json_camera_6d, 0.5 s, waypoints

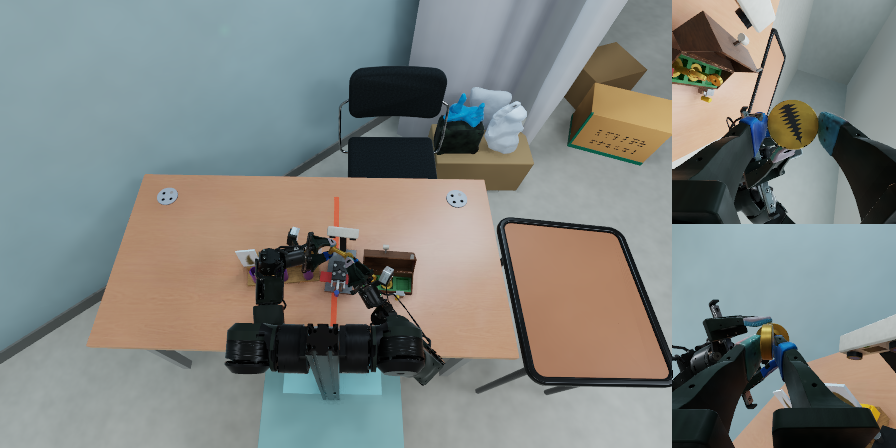R 41 105 1152, -50 -86 -1, 40 -24 88, 8. L -15 73 1165, 89 -17 42, 18 -72 -67, 40. Camera 1311, -1 -50 -87
{"right": {"position": [0.041, 0.105, 1.152], "rotation": [0.764, -0.441, -0.472, 0.404, -0.245, 0.882], "gripper": 0.008}, "left": {"position": [-0.015, 0.073, 1.165], "rotation": [-0.415, -0.669, 0.617, 0.177, -0.724, -0.666], "gripper": 0.040}}

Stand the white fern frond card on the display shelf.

{"right": {"position": [0.041, 0.105, 1.152], "rotation": [0.760, -0.446, -0.473, 0.406, -0.243, 0.881], "gripper": 0.028}, "left": {"position": [-0.015, 0.073, 1.165], "rotation": [-0.419, -0.675, 0.608, 0.183, -0.718, -0.671], "gripper": 0.000}}
